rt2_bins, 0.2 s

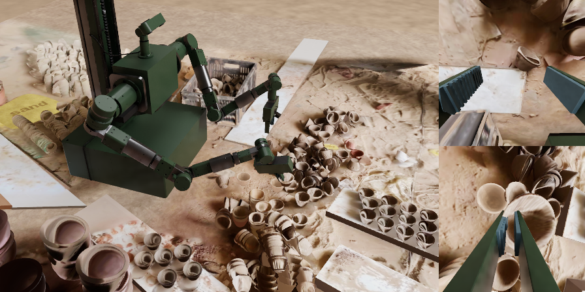R 631 1 117, 27 42 -87, 95 1 30, 9. L 475 395 128, 0 0 -100, -2 -100 0, 86. Camera 873 -1470 1294, -28 78 -56, 94 34 0

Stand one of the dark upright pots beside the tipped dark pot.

0 92 121 144 125 130 150 255 128 128 128 128 128 128 1
